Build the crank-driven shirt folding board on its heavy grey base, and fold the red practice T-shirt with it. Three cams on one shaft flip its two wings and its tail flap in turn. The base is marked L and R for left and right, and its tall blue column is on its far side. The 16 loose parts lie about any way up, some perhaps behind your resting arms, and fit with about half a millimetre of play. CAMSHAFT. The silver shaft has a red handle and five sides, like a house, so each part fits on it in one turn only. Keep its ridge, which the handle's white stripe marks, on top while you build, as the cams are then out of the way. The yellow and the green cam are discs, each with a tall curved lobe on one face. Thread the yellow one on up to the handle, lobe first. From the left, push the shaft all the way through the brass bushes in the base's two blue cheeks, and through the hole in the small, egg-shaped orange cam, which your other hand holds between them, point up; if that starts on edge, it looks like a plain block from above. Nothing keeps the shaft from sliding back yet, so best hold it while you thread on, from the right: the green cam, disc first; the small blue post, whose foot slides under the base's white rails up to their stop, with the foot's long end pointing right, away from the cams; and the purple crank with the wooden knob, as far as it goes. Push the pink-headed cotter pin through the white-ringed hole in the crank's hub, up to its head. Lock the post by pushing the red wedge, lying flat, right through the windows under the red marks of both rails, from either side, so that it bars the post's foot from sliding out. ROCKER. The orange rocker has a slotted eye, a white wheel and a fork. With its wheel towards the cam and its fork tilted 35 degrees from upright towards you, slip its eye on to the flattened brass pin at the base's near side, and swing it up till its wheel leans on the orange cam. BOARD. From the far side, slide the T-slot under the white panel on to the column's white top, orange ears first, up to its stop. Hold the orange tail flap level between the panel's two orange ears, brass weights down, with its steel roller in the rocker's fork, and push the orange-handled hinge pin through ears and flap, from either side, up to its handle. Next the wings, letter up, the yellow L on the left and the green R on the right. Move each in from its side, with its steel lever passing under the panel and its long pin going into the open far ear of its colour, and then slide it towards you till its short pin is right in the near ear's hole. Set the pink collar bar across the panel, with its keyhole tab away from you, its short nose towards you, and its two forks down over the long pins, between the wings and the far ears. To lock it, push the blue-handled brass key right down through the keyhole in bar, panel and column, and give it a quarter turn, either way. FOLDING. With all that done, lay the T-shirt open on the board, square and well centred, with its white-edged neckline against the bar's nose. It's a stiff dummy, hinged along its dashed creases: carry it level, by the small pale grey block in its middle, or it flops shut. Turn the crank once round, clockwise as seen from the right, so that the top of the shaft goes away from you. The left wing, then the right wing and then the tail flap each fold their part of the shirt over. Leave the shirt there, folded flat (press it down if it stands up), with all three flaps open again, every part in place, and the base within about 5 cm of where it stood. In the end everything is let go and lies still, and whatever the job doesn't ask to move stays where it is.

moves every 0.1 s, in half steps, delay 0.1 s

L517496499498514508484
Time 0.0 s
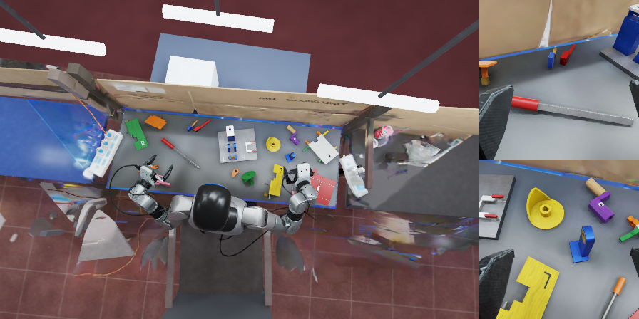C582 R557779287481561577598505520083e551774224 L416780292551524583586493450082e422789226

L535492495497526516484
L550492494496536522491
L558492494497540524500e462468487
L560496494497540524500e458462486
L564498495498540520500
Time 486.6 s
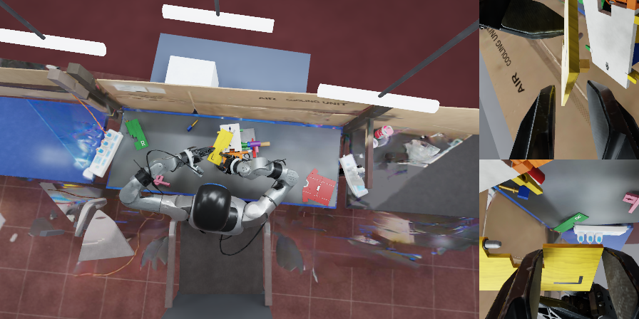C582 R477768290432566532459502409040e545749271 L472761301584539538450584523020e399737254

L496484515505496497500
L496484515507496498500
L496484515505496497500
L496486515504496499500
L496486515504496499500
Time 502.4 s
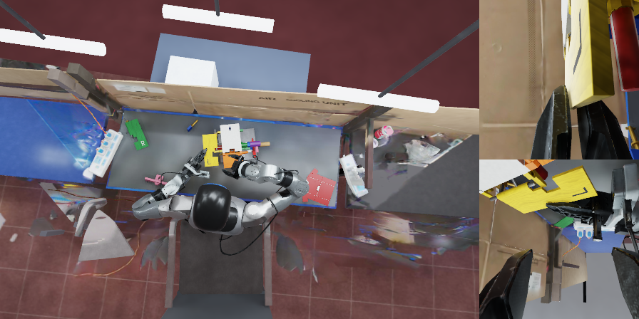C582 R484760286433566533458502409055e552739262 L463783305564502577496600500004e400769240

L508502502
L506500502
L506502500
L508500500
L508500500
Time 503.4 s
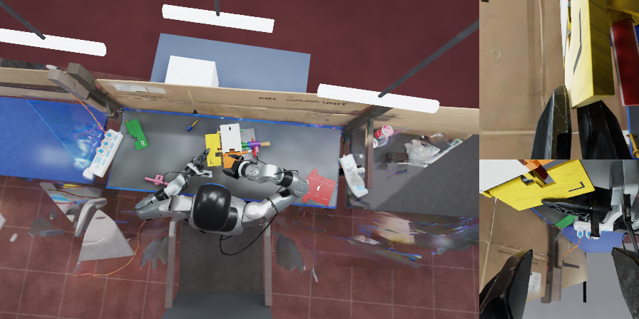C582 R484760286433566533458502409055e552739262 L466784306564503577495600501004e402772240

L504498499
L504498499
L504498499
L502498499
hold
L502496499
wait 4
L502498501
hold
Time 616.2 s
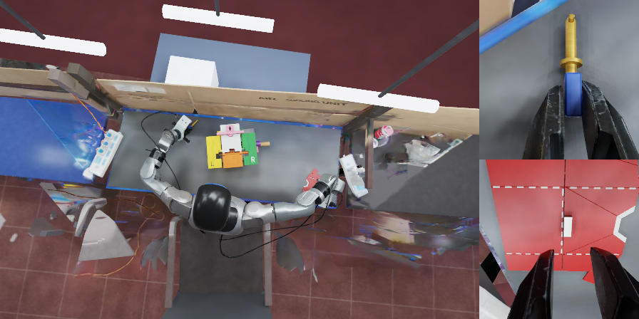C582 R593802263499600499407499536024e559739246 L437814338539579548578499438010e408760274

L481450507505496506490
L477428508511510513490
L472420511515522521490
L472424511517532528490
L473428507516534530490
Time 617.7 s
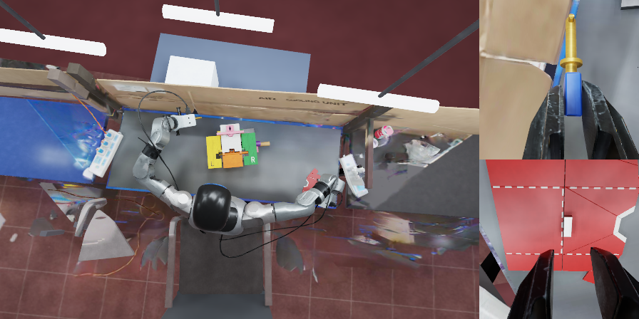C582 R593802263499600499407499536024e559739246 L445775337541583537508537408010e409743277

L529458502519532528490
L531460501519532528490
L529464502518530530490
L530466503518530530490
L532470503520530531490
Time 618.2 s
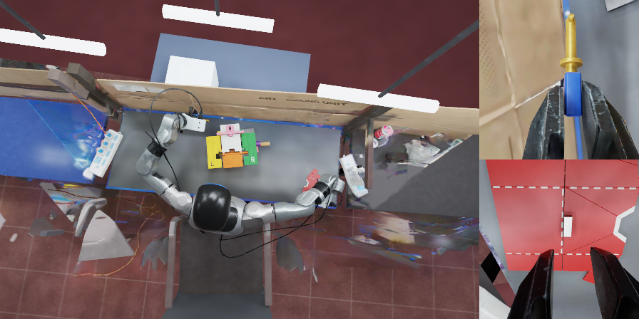C582 R593802263499600499407499536024e559739246 L454768335533588535474544414010e413739281

L530472503520528531490
L532474503522528531490
L532474505522526531490
L534478506522526531490e528466510
L532478505522526531490e529464508
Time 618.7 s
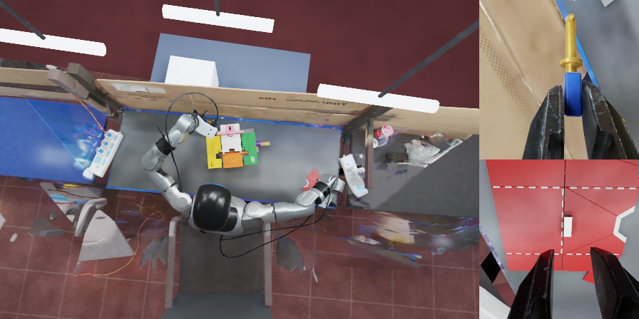C582 R593802263499600499407499536024e559739246 L464763334521590539443544430010e420735285

L532484503522524533490
L532494503520524533490
L531488507522524531490
L531486507524524532490
L536488506524524532490e539466503
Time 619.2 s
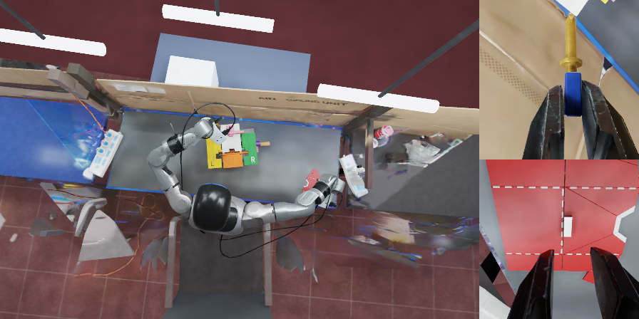C582 R593802263499600499407499536024e559739246 L472762332508589546419533451010e428729288

L533490507525522530490e538464498
L533498507524522532490
L534506506520524531490
L531500509525522528490
L528496510522520523490
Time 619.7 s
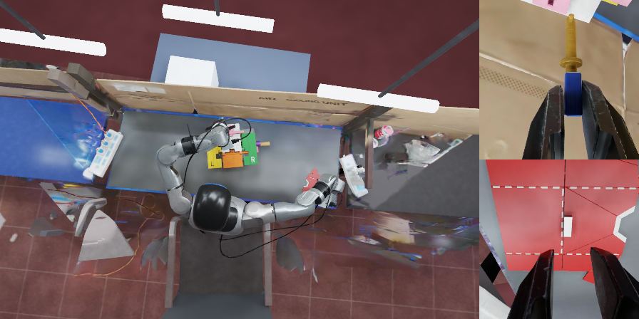C582 R593802263499600499407499536024e559739246 L481764330497582557405515473010e437724288

L521494512520514518490e529478492
L518492511517512513490e526476489
L511498512514506510490
L509502511509504507490
L511496512509504505490
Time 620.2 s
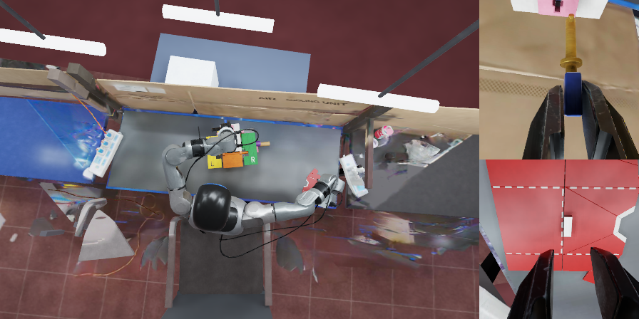C582 R593802263499600499407499536024e559739246 L485766329492576564401503484010e443722288

L511490513512504503490
L511490513512504503490
L511490513512504503490e515484490
L508488515510504501490e513482489
L502490515507500498490
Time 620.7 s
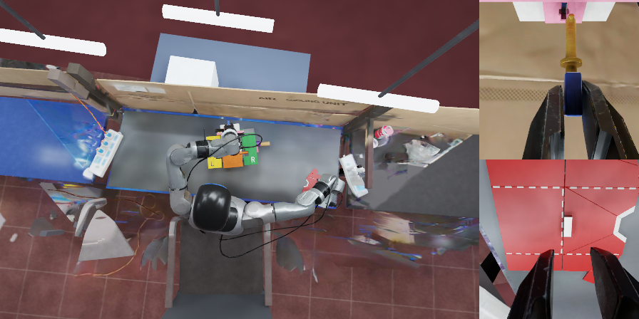C582 R593802263499600499407499536024e559739246 L488766329491573568401498489010e446721287

L498494514504498495490
L501490513506498495490
L501488513506498495490
L501488513506498495490
L501488513506498493490
L501488513506498493490
L501488513506498495490
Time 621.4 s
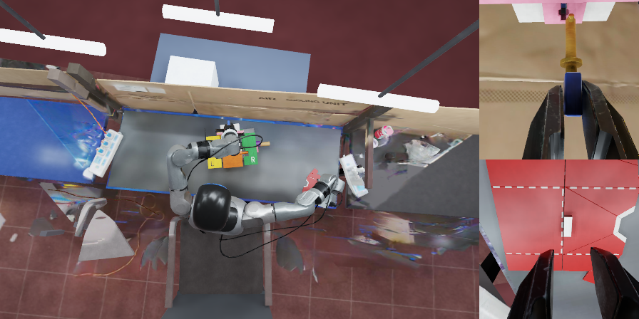C582 R593802263499600499407499536024e559739246 L487767329490573567401497489010e447720287

L501486513506498495490
L501486513506498495490
L501486513506498493490
L501488513506498493490
L502488513506498495490
L501486513506498495490
L501486513506498495490
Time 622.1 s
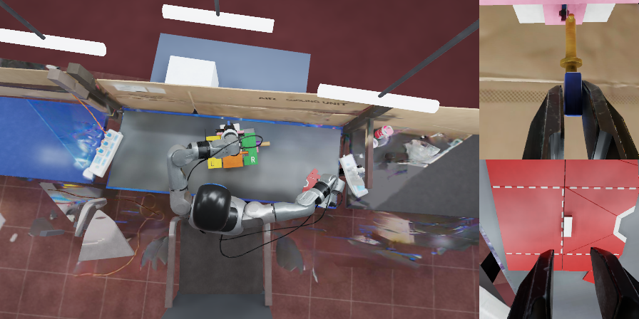C582 R593802263499600499407499536024e559739246 L487767329490573568401497489010e447720287

L501486513506498495490
L501486513506498493490
L500486515504498493490
L500486515506498493490
L501488513506498495490
L501488513506498495490
L501488513506498495490
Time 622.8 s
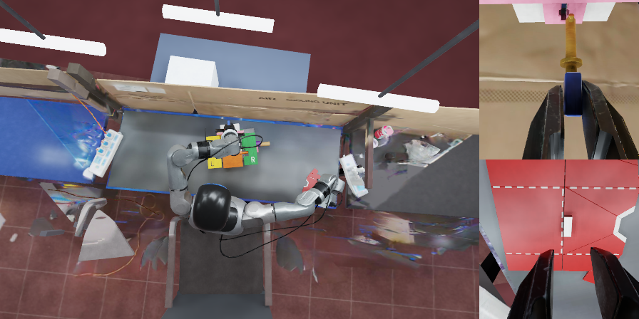C582 R593802263499600499407499536024e559739246 L487767329490573568401497489010e447720287

L501488513506498493490
L501488513506498493490
L501488513506500495490
L501486513506498495490
L501486513506498495490
L500486515506498493490
L500486515506498493490
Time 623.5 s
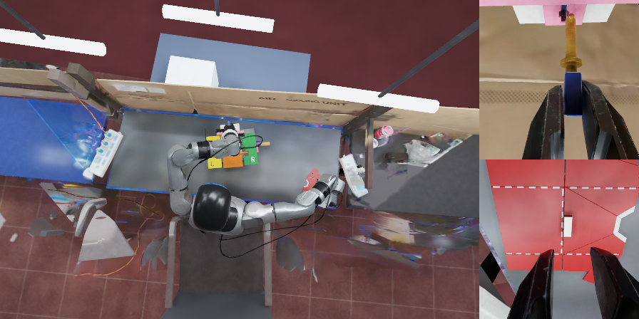C582 R593802263499600499407499536024e559739246 L487767329490573567401497489010e447720287

L501482519507498491490
L502478523509498490490
L502480523509498490490
L501482519509498492490
L499484516508498494490
L499486516508498494490
L500488515508498494490
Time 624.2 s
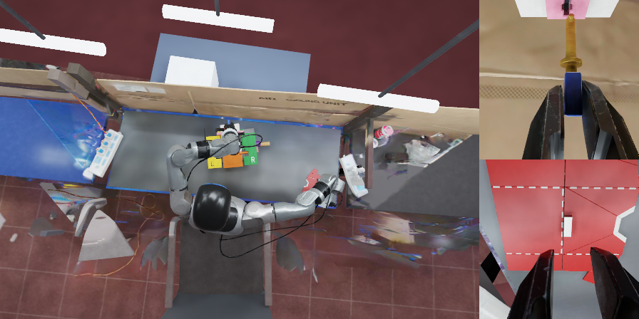C582 R593802263499600499407499536024e559739246 L487766330492573568401499489010e447720287

L500488515508498494490
L501492513506498495490e502492494
L501492513506500495490e502492494
L499494510
L499496510
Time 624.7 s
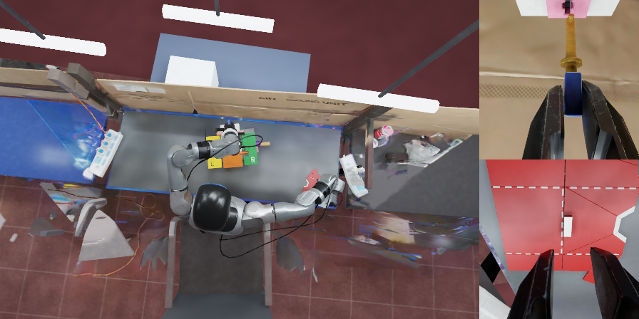C582 R593802263499600499407499536024e559739246 L487766330492572569401499489010e447719286

L499494510506498495490
L501494511505498497490
L501494511
L502494509
L499494510504498495490
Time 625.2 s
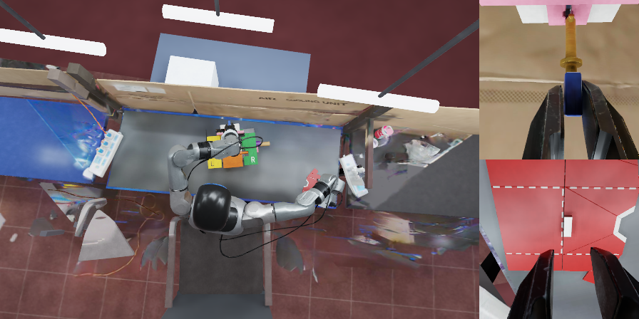C582 R593802263499600499407499536024e559739246 L488767330492572569401498490010e448719286

L499494510
L499496510
L499494510503498497490
L499494510
L499492510
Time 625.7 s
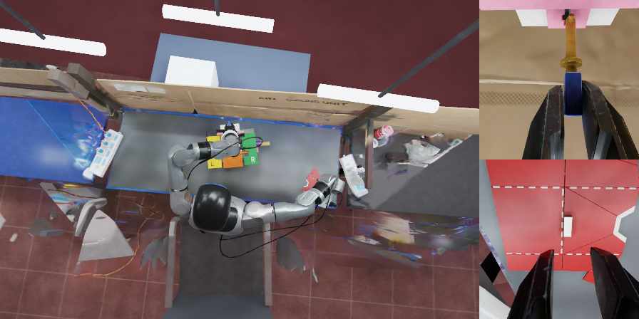C582 R593802263499600499407499536024e559739246 L488768329491572568401498490010e448719286

L499492512506498495490
L501492513506498495490
L501490513506498495490
L500490515506498495490
L500490515506498495490
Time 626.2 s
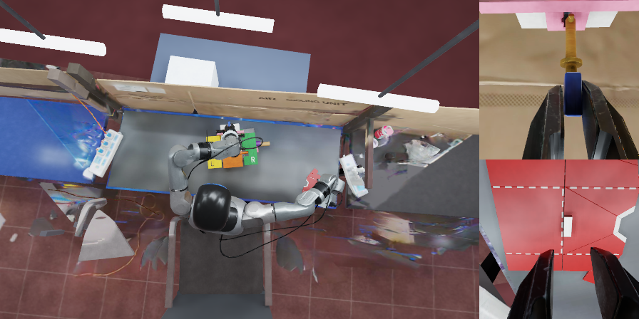C582 R593802263499600499407499536024e559739246 L488768329491572568401497490010e448719286

L500490515506498495490
L500490515506498495490
L501490513506498495490
L501490513506498495490
L501490513
L501492511
L499492510
L500492508
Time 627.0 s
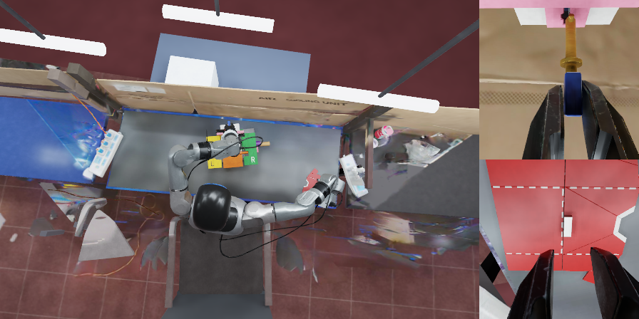C582 R593802263499600499407499536024e559739246 L487768330491572569401498489010e448719286

L502492509
L502492509
L500492508
L500492508
L500492508
L499492510
L501492511
L502494509
L500494506
L500496506
L500496506
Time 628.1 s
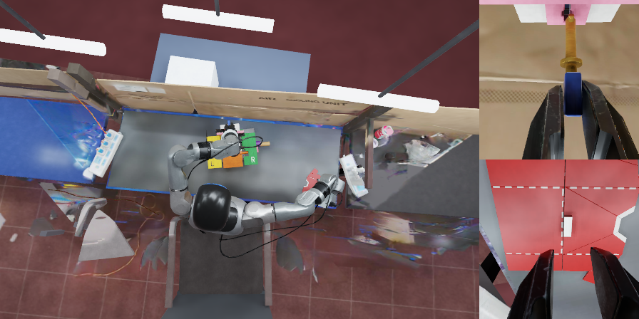C582 R593802263499600499407499536024e559739246 L487767330491571570401499489010e448719286

L500496506
L501496504
L501496504
L501496504
L501496504
L501496504
L501496504
L501496504
L501496504
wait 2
L499502502
L499506502
L499510502
L500510500
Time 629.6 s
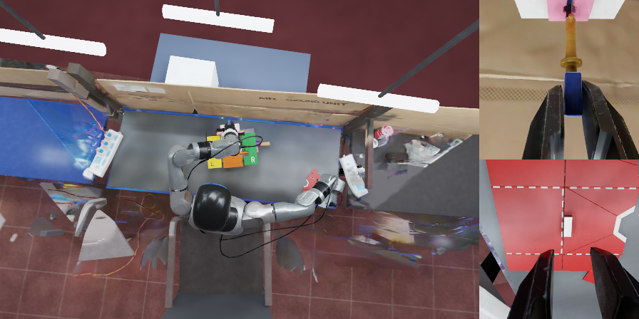C582 R593802263499600499407499536024e559739246 L487768331492571570401500488010e448720287

L501508498
L501508498
L501508498
L500508500
L502510499
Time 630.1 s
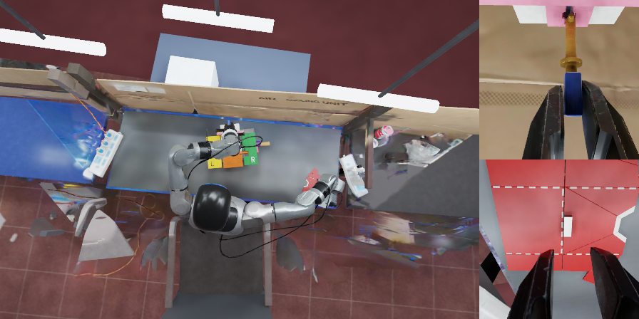C582 R593802263499600499407499536024e559739246 L487769331492571570401500488010e448720287

L501510498
L501512498
L499514498
L499516498
L499518496
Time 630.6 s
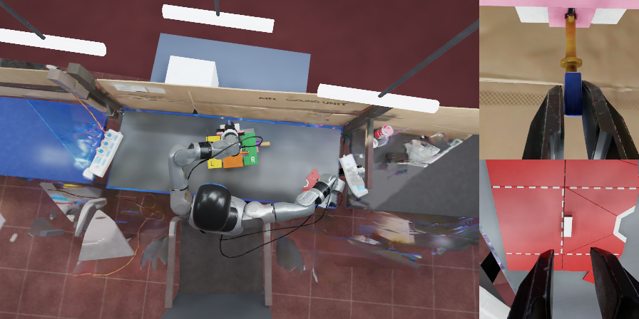C582 R593802263499600499407499536024e559739246 L488769331492570571401501488010e448721287

L500500500500500500490
hold
hold
hold
hold
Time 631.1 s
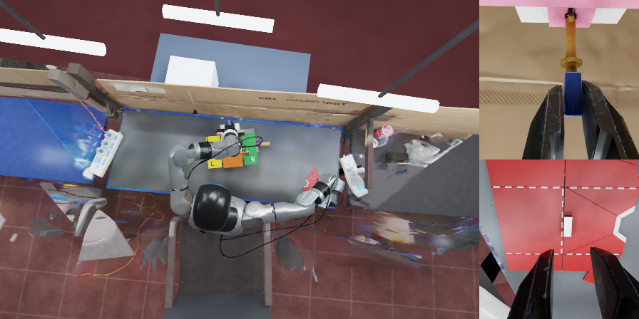C582 R593802263499600499407499536024e559739246 L488769331492570571401501488010e448720287

L500498500
L500494500
L500490500
L501488498
L501488496
L500492494496502499490
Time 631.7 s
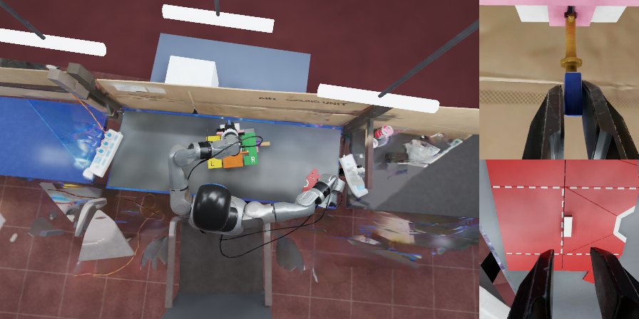C582 R593802263499600499407499536024e559739246 L488768331492570571401500489010e448720287

L500494494
L502496494
L503494497
L502494499
L502494499
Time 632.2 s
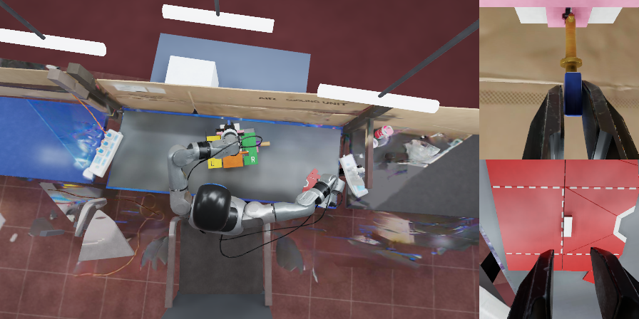C582 R593802263499600499407499536024e559739246 L487768331492572569401499490010e447720287

L502494499
L502494501
L502494501
L502494501
L502494499
L502494499
L501496498
hold
L501496498
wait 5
L499502502
L499504504500498500490
L499504504
L499504504
L499506502
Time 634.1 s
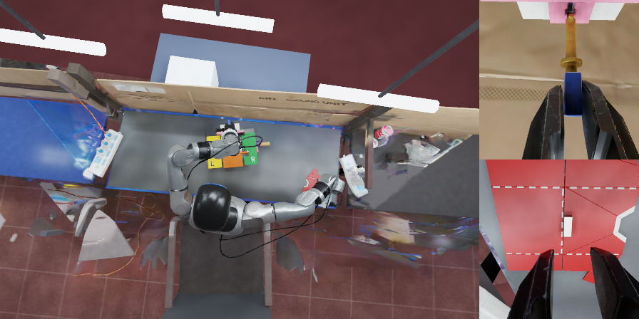C582 R593802263499600499407499536024e559739246 L488767331493571570401501489010e447720286

L499506502
L499506502
L499506502
L499506502
L498506501
L498506501
L498506501
L498506501
L498506501
L499504502
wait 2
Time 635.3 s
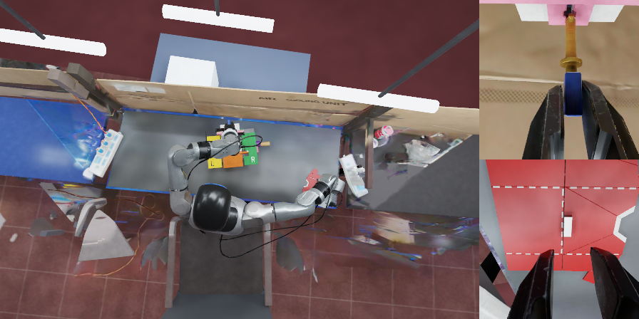C582 R593802263499600499407499536024e559739246 L488768331492571570401500488010e448720287

hold
L500504500
L500506500501500502490
L500506500
L500506500
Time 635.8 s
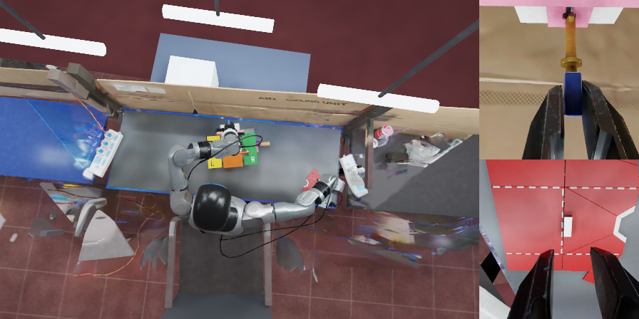C582 R593802263499600499407499536024e559739246 L488769331492571570401500488010e448720287

L500506500
L500506500
L500508500
L500508500
L500508500
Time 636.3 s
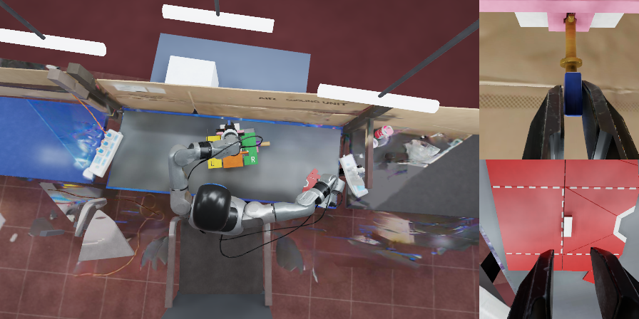C582 R593802263499600499407499536024e559739246 L488770331492571570401500488010e448721287

L500508500
L500508500
L500506500
L500506500
L500506500
